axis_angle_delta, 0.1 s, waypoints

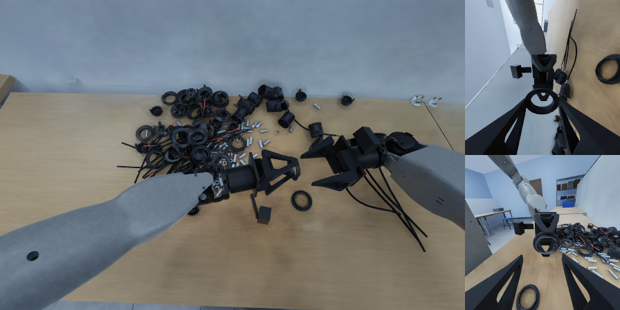R 433 -40 122, -29 96 -1, 95 29 -10, 66. L 429 8 126, 28 -96 -1, -10 -2 -100, 55. Base. Head 0 62. Camera 247 121 573, 42 4 -91, 8 -100 -1

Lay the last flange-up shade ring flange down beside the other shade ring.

right position: 0.3 -0.3 0.3; rotation: 0.42 0.48 0.77 0.1; gripper: 6.8
left position: 0.0 0.0 0.0; rotation: 0.79 -0.23 0.56 0.6; gripper: 4.4
